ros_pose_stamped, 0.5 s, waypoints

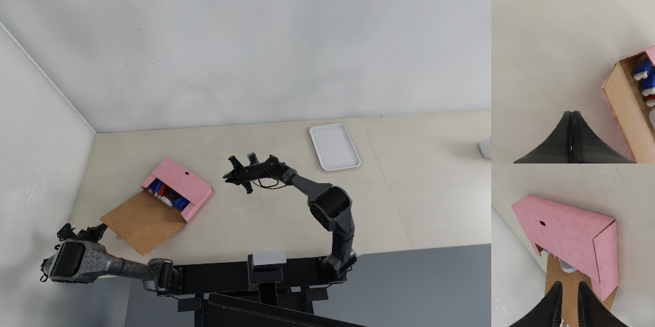R 347 69 157, 17 77 -61, -61 -40 -68, 13. L 203 571 82, 73 -19 -65, 29 -78 55, 0. Camera -99 27 1070, 49 -3 -87, -7 -100 0
right_pose: {position: {x: 0.3469, y: 0.0688, z: 0.1571}, orientation: {x: -0.835, y: 0.329, z: 0.069, w: 0.436}}
right_gripper: {position: 0.0130}
left_pose: {position: {x: 0.2029, y: 0.5708, z: 0.0825}, orientation: {x: 0.873, y: 0.254, z: 0.357, w: 0.213}}
left_gripper: {position: 0.0000}

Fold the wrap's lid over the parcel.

right_pose: {position: {x: 0.3312, y: -0.0145, z: 0.1712}, orientation: {x: -0.891, y: 0.243, z: -0.017, w: 0.383}}
right_gripper: {position: 0.0167}
left_pose: {position: {x: 0.2327, y: 0.5513, z: 0.1112}, orientation: {x: 0.872, y: 0.254, z: 0.360, w: 0.215}}
